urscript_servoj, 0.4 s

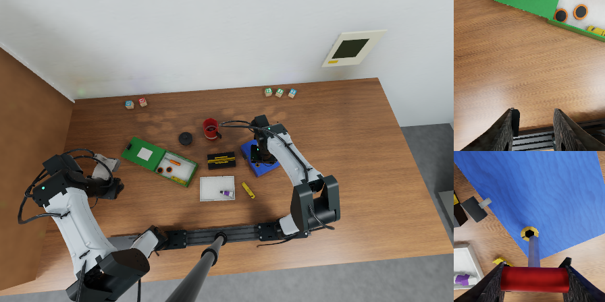R joints 12 98 71 -65 0 20, 287 -186 112, -4 -1 -100, -15 -99 1, 47. L joints 36 73 71 -79 9 47, 200 362 214, 20 -3 -98, -20 -98 -1, 35. Camera 55 -27 896, 34 -2 -94, -8 -100 -1
servoj([0.2121, 1.7071, 1.2333, -1.1339, -0.0026, 0.3571]) # right
rq_move(139) # right
servoj([0.6287, 1.2760, 1.2418, -1.3788, 0.1499, 0.8221]) # left
rq_move(169) # left

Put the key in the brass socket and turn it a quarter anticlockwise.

servoj([0.2119, 1.7028, 1.2216, -1.1143, -0.0269, 0.3523]) # right
rq_move(165) # right
rq_move(166) # left
